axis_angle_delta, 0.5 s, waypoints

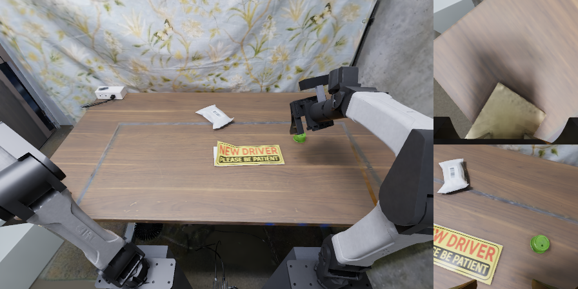R 392 -247 155, 66 25 -71, 34 -94 0, 73. L 178 558 20, 22 23 -95, 77 -64 2, 44. Camera -124 24 623, 69 2 -72, 2 -100 -2

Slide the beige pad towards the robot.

right gripper: 7.4
left position: -1.4 -0.3 3.7; rotation: 0.74 -0.62 0.24 6.4; gripper: 4.5
